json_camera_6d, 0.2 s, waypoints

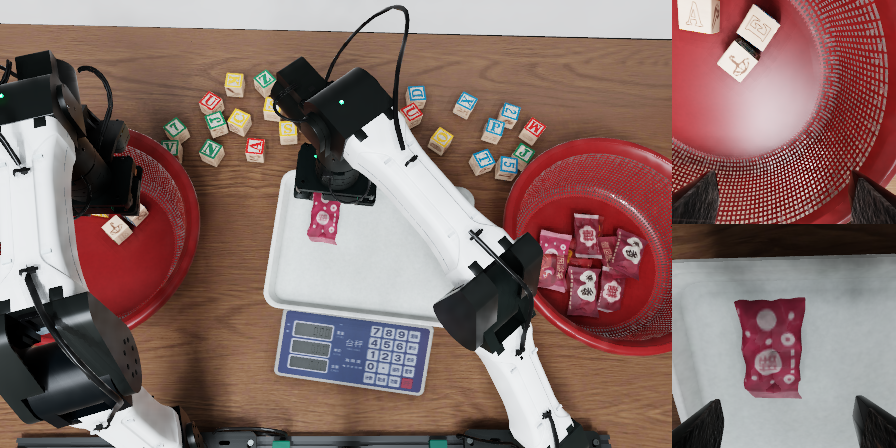R -3 -42 822, -5 33 94, 99 11 2, 62. L -303 -22 773, -3 36 93, 100 0 4, 62. Camera 913, 4 -35 -94
{"right": {"position": [-0.003, -0.042, 0.822], "rotation": [0.093, -0.940, 0.330, 0.994, 0.105, 0.020], "gripper": 0.062}, "left": {"position": [-0.303, -0.022, 0.773], "rotation": [-0.010, -0.935, 0.355, 0.999, 0.003, 0.035], "gripper": 0.062}}

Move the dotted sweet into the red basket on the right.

{"right": {"position": [-0.004, -0.040, 0.825], "rotation": [0.094, -0.938, 0.335, 0.994, 0.107, 0.019], "gripper": 0.062}, "left": {"position": [-0.303, -0.022, 0.773], "rotation": [-0.010, -0.935, 0.354, 0.999, 0.003, 0.035], "gripper": 0.062}}
